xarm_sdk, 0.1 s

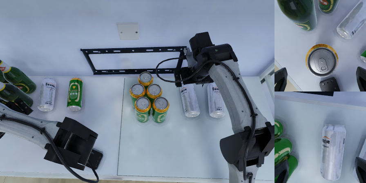R 415 -27 159, 18 19 -97, 51 -86 -7, 98. L 12 514 205, 13 38 -91, 94 -33 0, 98. Camera -1 3 787, 42 21 -88, 37 -93 -5
right.set_servo_cartesian([415.3, -27.3, 159.0, -175.9, -14.6, 29.8])
right.set_gripper_position(846)
left.set_servo_cartesian([11.7, 513.7, 204.9, -179.8, -23.8, 70.5])
left.set_gripper_position(849)

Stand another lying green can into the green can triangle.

right.set_servo_cartesian([415.4, -49.6, 127.3, -179.7, -9.5, 25.5])
right.set_gripper_position(848)
left.set_servo_cartesian([11.8, 513.8, 204.8, -179.9, -23.8, 70.5])
left.set_gripper_position(850)
